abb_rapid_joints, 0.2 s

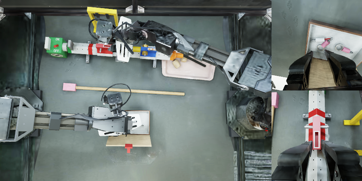R joints -30 31 -14 24 40 -38, 246 92 110, 3 60 -80, 100 -7 -1, 14. L joints -4 24 6 -5 66 -107, -58 62 40, -7 11 -99, 24 -96 -12, 29. Camera -1 4 897, 10 -1 -99, 0 -100 1
T_ROB_R: MoveAbsJ [-30.2,31.0,-14.1,24.0,40.3,-38.4], vmax, fine, tool0;
T_ROB_R: g_MoveTo 13.7;
T_ROB_L: MoveAbsJ [-4.1,23.8,6.0,-5.1,66.3,-106.9], vmax, fine, tool0;
T_ROB_L: g_MoveTo 28.6;

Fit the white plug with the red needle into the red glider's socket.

T_ROB_R: g_MoveTo 0.0;
T_ROB_L: MoveAbsJ [-4.0,22.4,10.6,-5.9,58.8,-104.7], vmax, fine, tool0;
T_ROB_L: g_MoveTo 30.0;
